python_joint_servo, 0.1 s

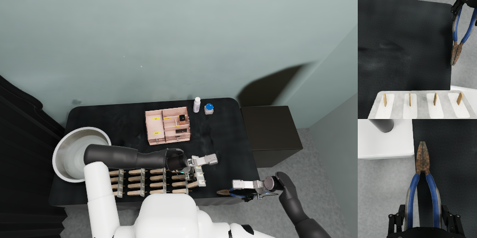R joints 73 113 -100 -121 15 4 61, 194 -370 114, 0 28 -96, 100 -5 -1, 65. L joints -97 17 101 -110 -110 55 19, 291 -102 178, 5 -34 -94, -99 -17 1, 62. Camera 54 -21 1227, 47 -1 -88, -2 -100 0
right.servo_j([1.280, 1.979, -1.748, -2.113, 0.260, 0.063, 1.063])
right.gripper.move(0.065)
left.servo_j([-1.701, 0.293, 1.757, -1.924, -1.913, 0.966, 0.325])
left.gripper.move(0.062)

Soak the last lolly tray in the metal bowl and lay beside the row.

right.gripper.move(0.054)
left.servo_j([-1.683, 0.184, 1.792, -1.843, -1.869, 0.967, 0.304])
left.gripper.move(0.021)
